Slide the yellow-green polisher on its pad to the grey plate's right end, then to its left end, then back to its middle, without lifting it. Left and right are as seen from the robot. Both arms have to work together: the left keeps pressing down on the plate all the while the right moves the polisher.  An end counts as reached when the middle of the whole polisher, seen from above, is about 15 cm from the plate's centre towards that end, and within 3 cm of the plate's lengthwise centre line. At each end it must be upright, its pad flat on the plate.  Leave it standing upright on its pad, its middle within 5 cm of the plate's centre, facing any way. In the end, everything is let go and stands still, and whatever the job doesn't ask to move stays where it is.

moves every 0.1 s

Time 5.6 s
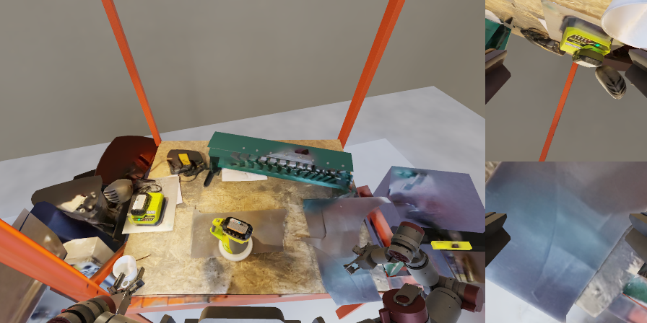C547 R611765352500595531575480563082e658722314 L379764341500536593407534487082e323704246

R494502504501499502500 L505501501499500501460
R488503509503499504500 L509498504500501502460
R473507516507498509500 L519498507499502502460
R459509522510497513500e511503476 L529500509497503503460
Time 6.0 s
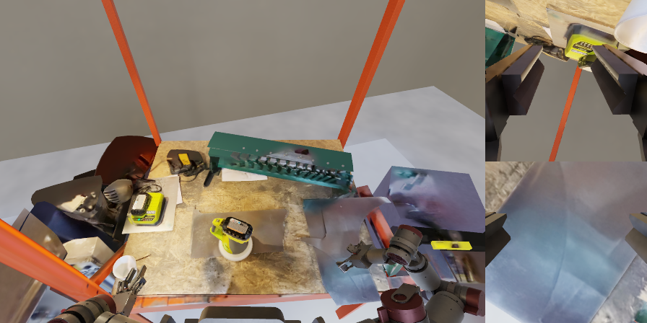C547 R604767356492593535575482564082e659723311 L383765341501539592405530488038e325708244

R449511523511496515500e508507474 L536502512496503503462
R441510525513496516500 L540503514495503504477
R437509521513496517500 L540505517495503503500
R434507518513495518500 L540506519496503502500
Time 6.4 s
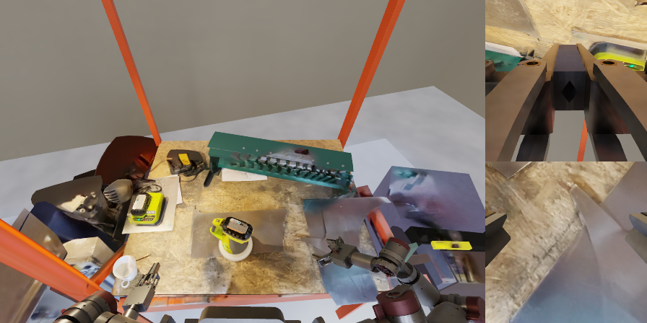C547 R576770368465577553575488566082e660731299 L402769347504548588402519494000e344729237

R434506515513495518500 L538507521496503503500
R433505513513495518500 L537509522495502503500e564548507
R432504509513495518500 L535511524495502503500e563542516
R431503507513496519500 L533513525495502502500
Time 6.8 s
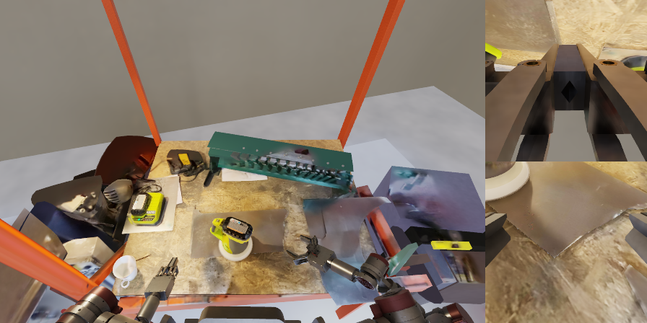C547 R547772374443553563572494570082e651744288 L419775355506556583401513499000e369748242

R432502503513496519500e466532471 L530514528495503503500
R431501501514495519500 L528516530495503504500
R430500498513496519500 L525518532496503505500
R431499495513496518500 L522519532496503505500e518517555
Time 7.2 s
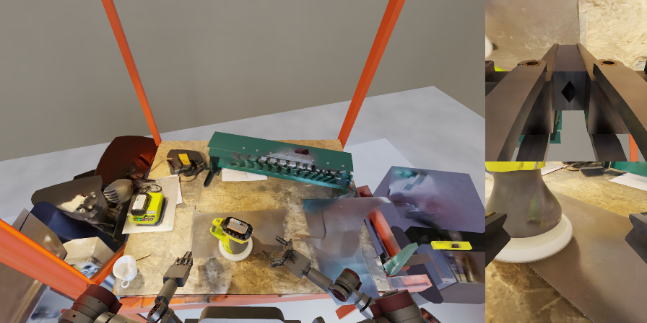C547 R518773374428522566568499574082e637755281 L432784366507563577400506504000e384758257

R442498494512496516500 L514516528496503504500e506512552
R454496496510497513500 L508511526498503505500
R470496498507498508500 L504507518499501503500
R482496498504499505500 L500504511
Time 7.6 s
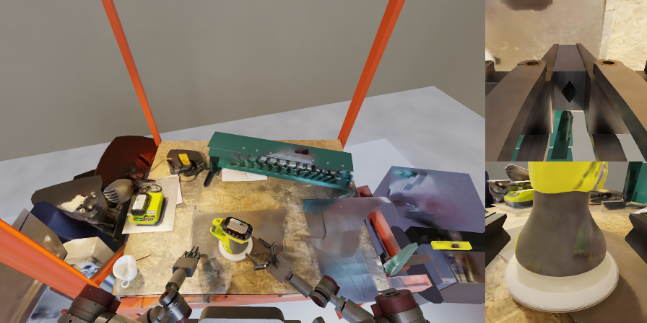C547 R501773372424504565565501576082e626760285 L436790373507567574400502508000e387761271

R494497500502500502500 L498501506e493501516
R500498502 L496499503e492501513
R502499503 L494498504
R502499502 L495499502
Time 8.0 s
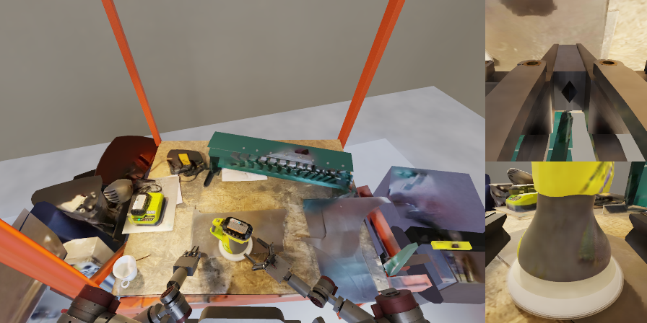C547 R500773371424501564564501576082e624761285 L436791374507567574400502508000e385761275

R502499502 L496499501
R503499502 L496499502
R502499501 L497499501
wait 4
R497500503 L500504499
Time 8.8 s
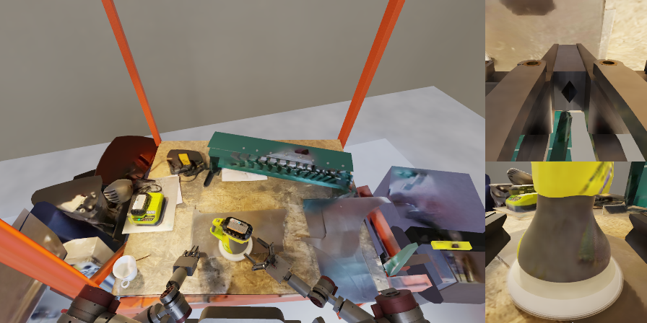C547 R500773372424501564564501576082e624761285 L436790374506567574400501507000e385761275

R493500505 L500507499
R484500511 L499512497499501501500
R477500516 L499516496e486499503
R475499518 L499513497e487499504
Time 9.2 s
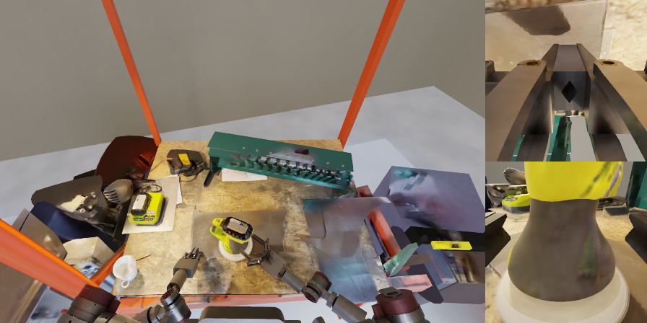C547 R493773377424501565565500576082e617762290 L435795374506567574400501507000e382761274

R474497518 L498508499
R477498517 L499506498
R478497516 L500506496
R482497513 L500505496
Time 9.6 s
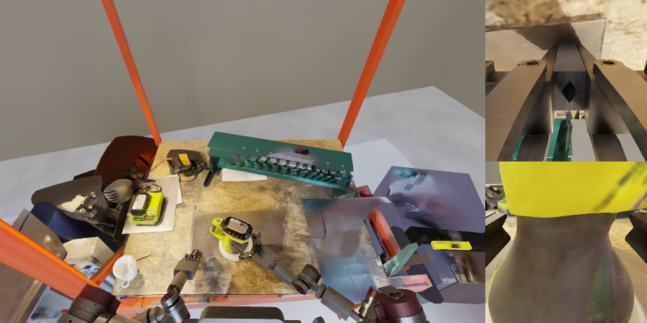C547 R484773384424501565565500576082e609762297 L435798373506567574400501508000e380761274

R485497511 L499504497
R490498507 L499504498
R494499504 L500504498
R498500502 L500502498e496500504
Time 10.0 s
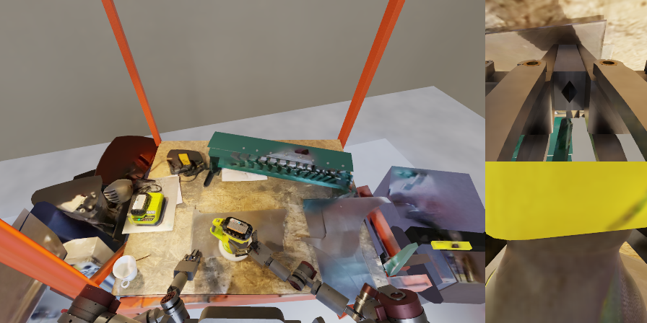C547 R481773387424501565565500576082e605761300 L435798373506566574400501508000e379761273

L500502498e496500504
L500502499
L500502499
L500502499
L500502498
L500502498
L500502499
L500502499
L500502498
L500502498
L500502499
L500502499
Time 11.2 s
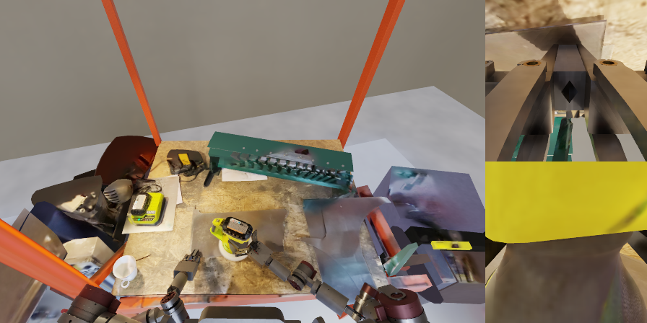C547 R481773387424501565565500576082e605761300 L435798373506566575400501508000e378761274

R500499500500500500460 L500502498
R500500499500500500460 L500502498
R500501499500500500460 L500502499
R500500500500500500460 L500502499
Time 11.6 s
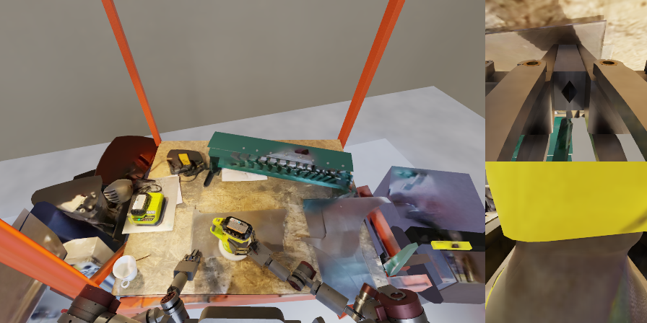C547 R480773386423501564564500577069e605761300 L435798373506566575400501508000e378761274

R500500501500500500460 L500502498
R500500500500500500460 L500502499
R504499502 L500502499
R509498505500501500490
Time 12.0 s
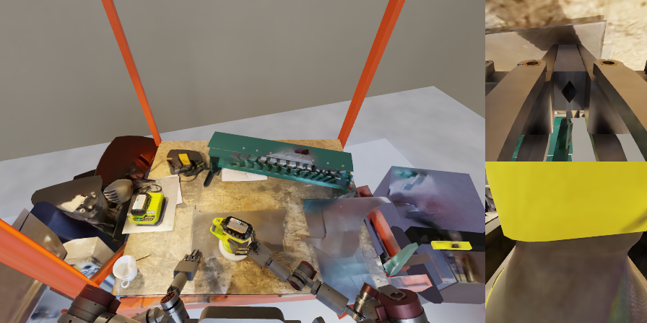C547 R481773387423501564564500577069e606761300 L435798373506566574400501508000e378761274

R520499511500503500490 L500501499
R529499516500504500490
R534500517500504500490
R535501516500504500490
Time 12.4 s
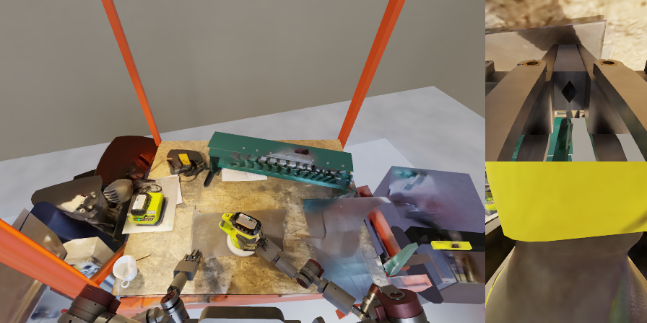C547 R492773393427501568568500573069e612761299 L435798373506567574400501508000e378761275

R535500515500504500490
R535500515501504500490
R535501514500504500490
R535500513500504500490
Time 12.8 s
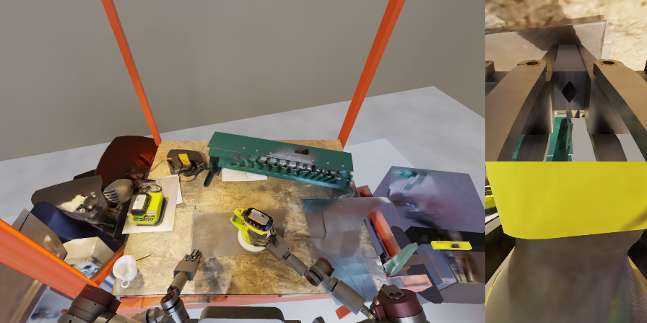C547 R507773399431501572572500569069e620759299 L435798373506567574400501508000e378761275

R536500512500504500490
R536501512500504500490
R536500511500503500490
R536500511500503499490
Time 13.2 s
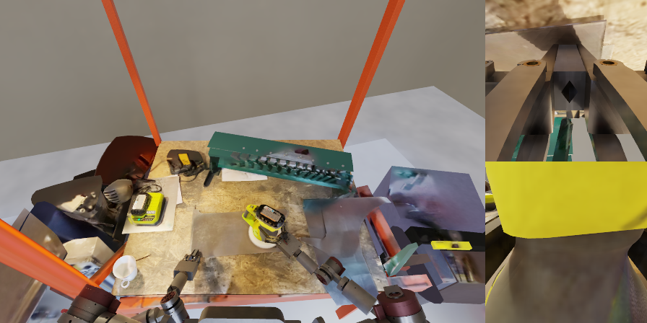C547 R521773403435501576576500565069e629757297 L435798373506567574400501508000e378761275

R537500511500504499490
R537500510500504500490
R526501507500503500490
R517500505
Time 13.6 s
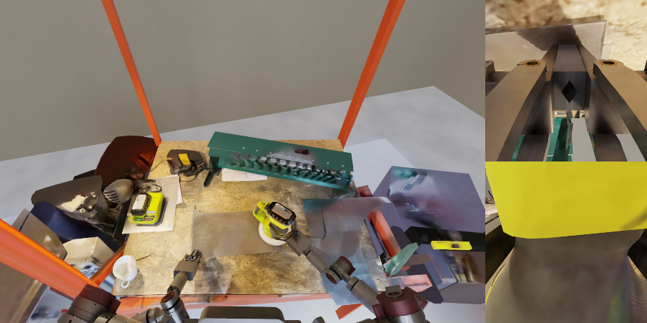C547 R534773407438502579579500562069e635754296 L435798373506567574400501508000e378761275

R507500502
R503500501
hold
hold
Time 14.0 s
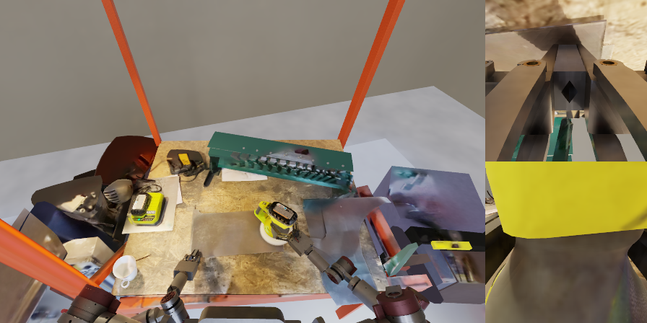C547 R535773407438502579579500562069e636754296 L435798373506567574400501508000e378761275

R497499500500500500505 L500501499500500500505
R494498500
R486498499
R479498499500499500500
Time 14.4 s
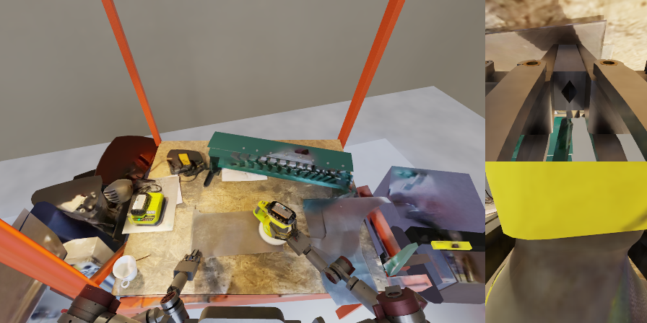C547 R532773407439502579579500561069e633755296 L435798373506566574400501508000e378761274

R470499498500498501500
R465498498500498501500
R463498497500497501500
R463498497
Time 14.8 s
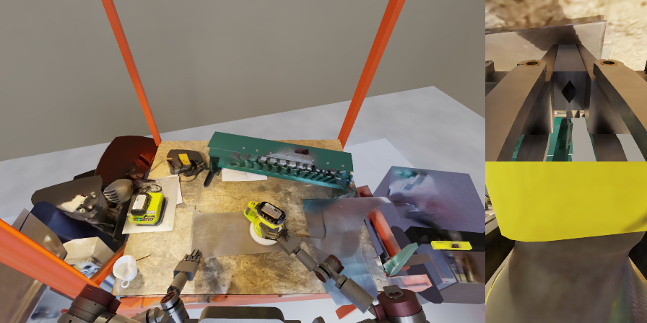C547 R521773407437502577577500563070e626758298 L435798373506566574400501508000e378761274

R462497498500498500500
R462498497500497501500
R463498497
R463497497500498501500
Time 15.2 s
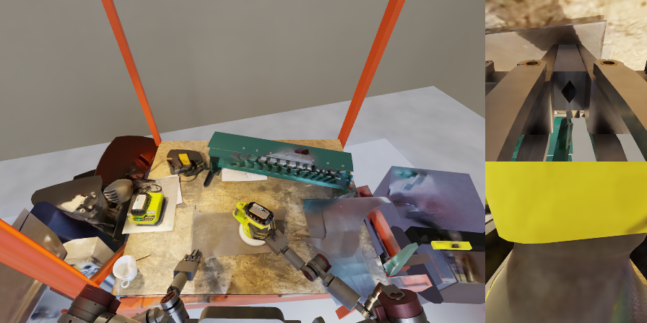C547 R506773407435501576576500565069e614760301 L435798373506566574400501508000e378761274

R462498496500497500500
R462498497
R462497498500498501500
R461497496500497501500
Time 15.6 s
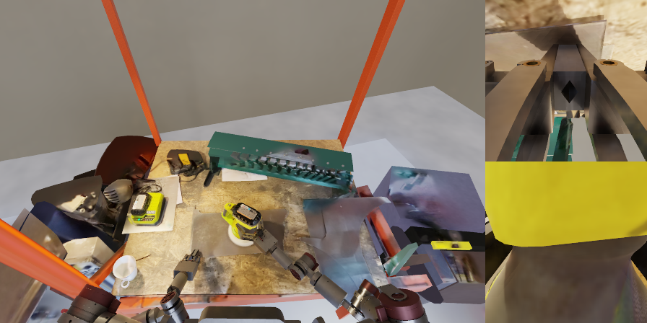C547 R489773406432502574574500568070e601760304 L435798373506566574400501508000e378761274

R463497497500497500500
R462497497500497501500
R462496497
R462496497501498500500
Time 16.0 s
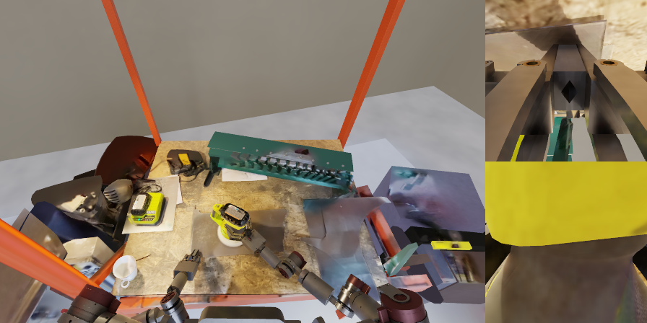C547 R474773405430502571571500570069e589757307 L435798373506566574400501508000e378761275

R462497496500497500500 Le498500505
R462497496500497501500 Le498500505
R462496496501497501500
R461496496
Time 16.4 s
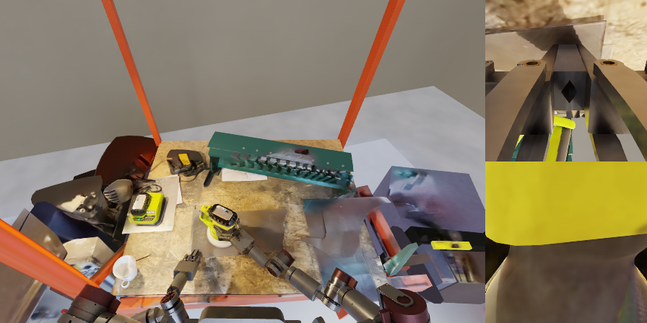C547 R462774405428502569569500572070e578753311 L435798372506566575400501508000e377761276

R472497497500498500500
R480495496
R491497499
R495497499
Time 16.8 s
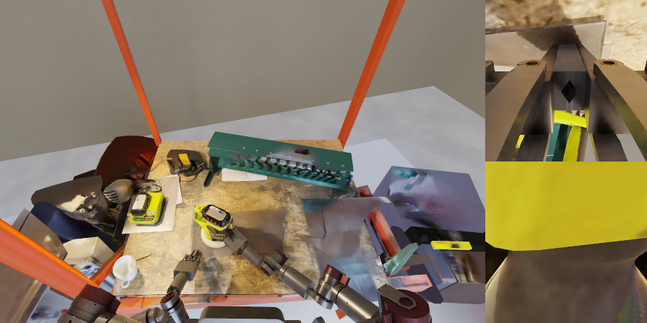C547 R454774404427502568568500573069e570749312 L435798372506566575400501508000e377761276

R499498500
R499497499
R499498499
hold
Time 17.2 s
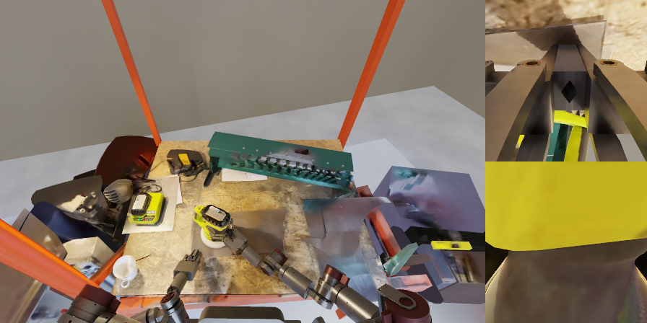C547 R453774404427502568568500573070e570749312 L435798372506566575400501508000e378761276

hold
R505499500500500500490 L500501500500499500490
R509500500
R523501502
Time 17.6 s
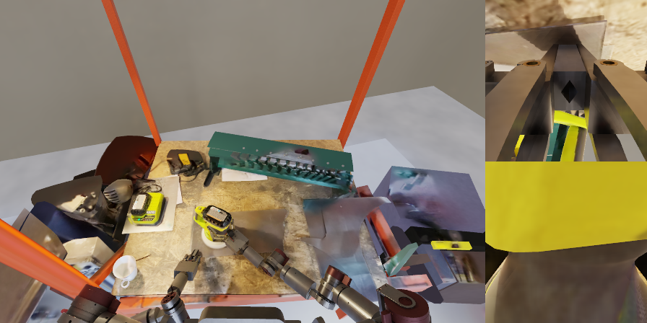C547 R455773403426502567567500574069e574751312 L435798373506566575400500507000e378761276

R533501503
R538502504
R539503504
R539503504
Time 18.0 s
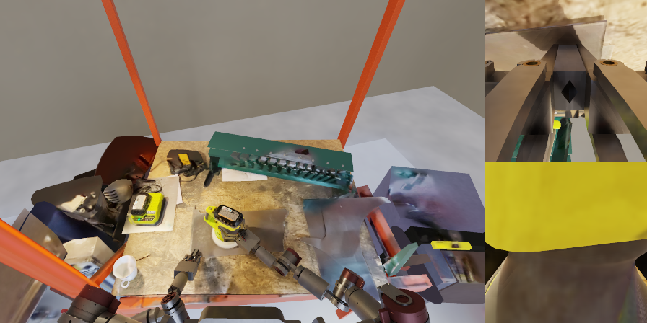C547 R470773403426502567567500574069e589756311 L435798373506566575400500507000e378761276

R539502504
R539502504
R539503505
R538502504
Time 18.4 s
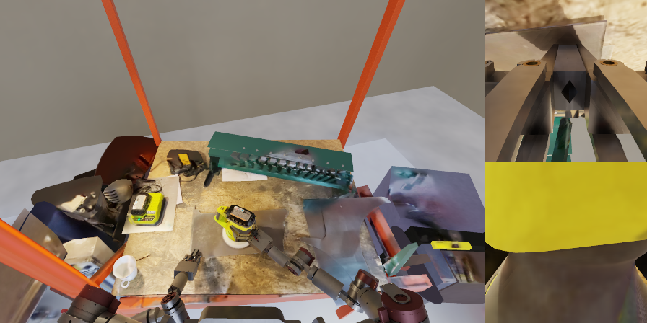C547 R484773404426502567567500574069e603757311 L435798373506566575400500507000e378761276

R538501504
R529502503
R519501503
R509501502
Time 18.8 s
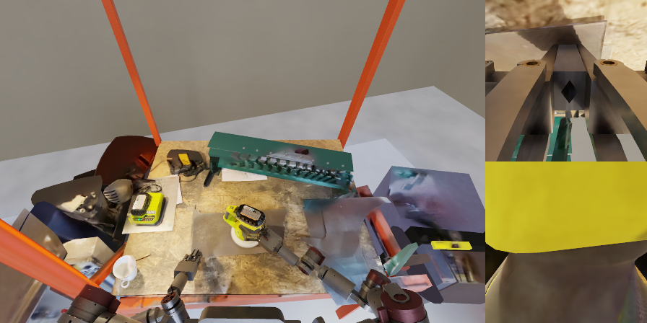C547 R494773405426502567567500574069e612756311 L435798373506566575400500507000e378761276

R503502501
hold
hold
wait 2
R501500500500500500514
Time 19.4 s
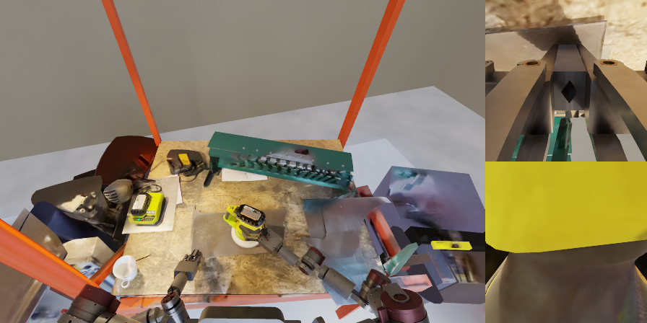C547 R494773404426501567567500574070e613756311 L435798373506566575400500507000e378761276

R501500500500500500514
R500500500500500500511
hold
hold
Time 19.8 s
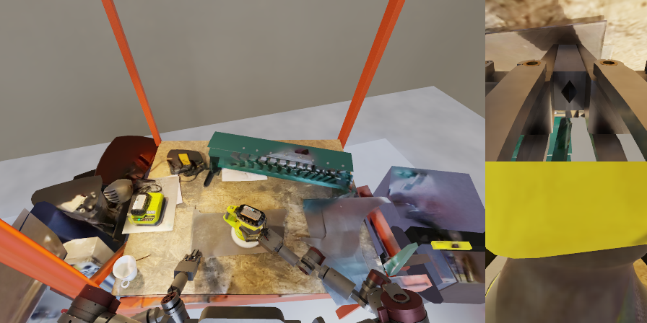C547 R494773404426501567567500574082e613756311 L435798373506566575400500507000e378761276

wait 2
R499505499
R498509498
R503505494
R507501491
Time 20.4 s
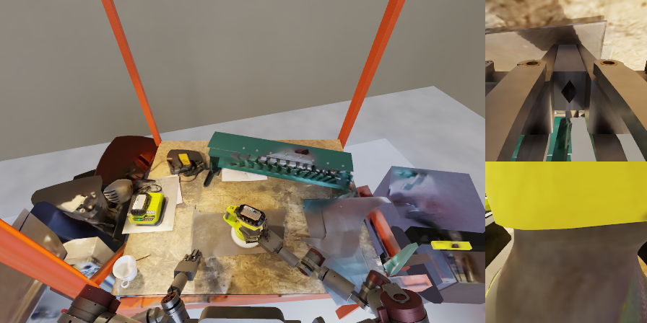C547 R495774403426501567567500574082e614757309 L435798373506566575400500507000e378761276

R518502483
R527502476
R535503469 L500485503
R541504466 L501468507
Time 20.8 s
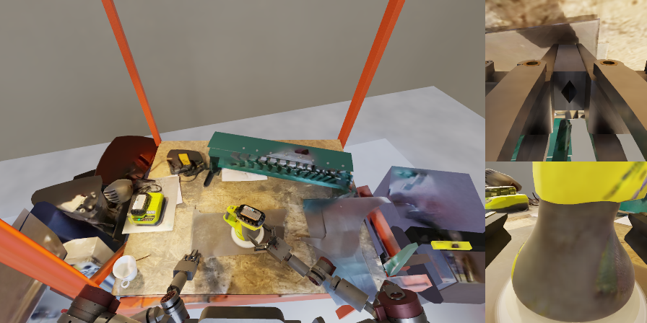C547 R506773392426500567567500574082e624757301 L434795372505567574400499508000e379761277

R531505475 L502463502
R520505485 L502465495
R509502493 L501481496
R503502498 L501495500e500500506
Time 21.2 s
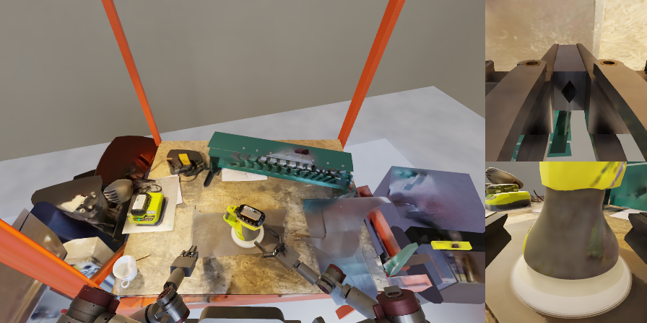C547 R513774386426501567567500574082e631757294 L435784372506567574400500507000e385761279

Le497500505
hold
hold
hold
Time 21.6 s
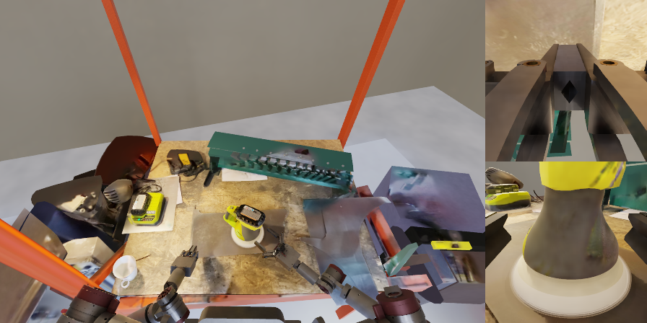C547 R513774386426501567567500574082e631757294 L435784372505567574400500507000e384761281

hold
hold
hold
hold
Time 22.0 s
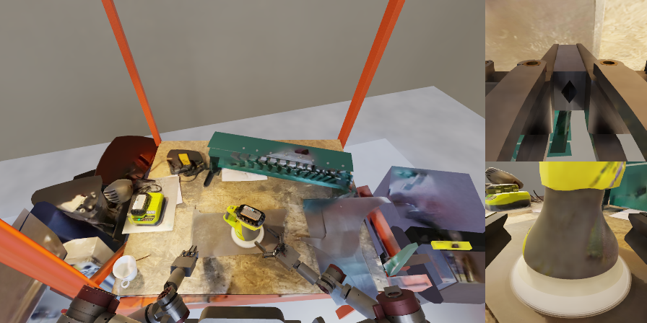C547 R513774386426501567567500574082e631757294 L435784372506567574400500507000e384761281

hold
hold
hold
hold
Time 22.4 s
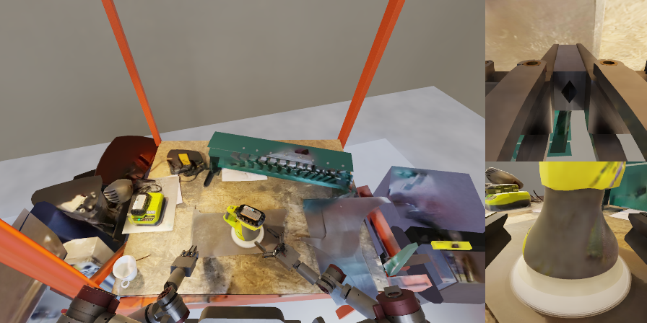C547 R513774386426501567567500574082e631757294 L435784372506567574400500507000e384761281

hold
hold
hold
hold
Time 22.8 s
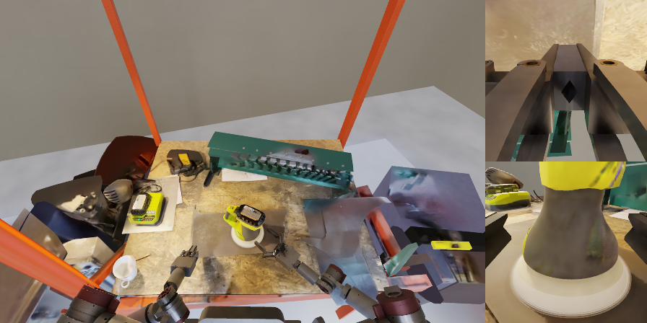C547 R513774386426501567567500574082e631757294 L435784372506567574400500507000e384761281

done
